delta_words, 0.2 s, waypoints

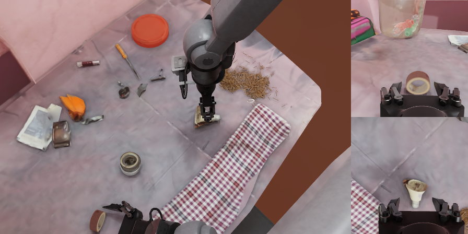R 88 897 475, 8 100 1, -5 0 100, 72. L -191 937 174, -84 49 25, 28 0 96, 72. Camera 968, 0 89 45, 100 0 0

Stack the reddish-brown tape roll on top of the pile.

R right 0 open 1 L right 0 tipaway 0 close 40
